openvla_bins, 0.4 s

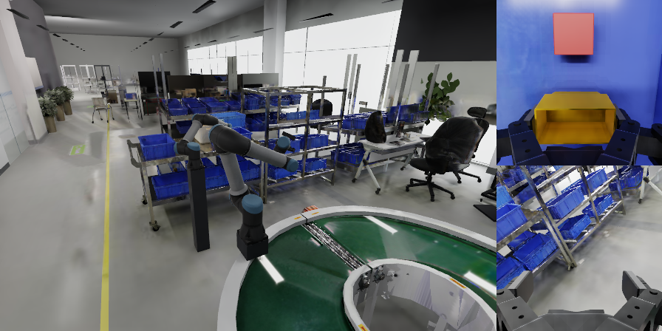R 262 -129 1802, 17 4 98, 89 43 -17, 84. L -339 -287 3255, -1 93 37, 45 33 -83, 60. Camera 1084, 0 -93 -37

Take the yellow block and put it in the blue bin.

128 128 128 128 128 128 254 128 131 129 128 128 128 62
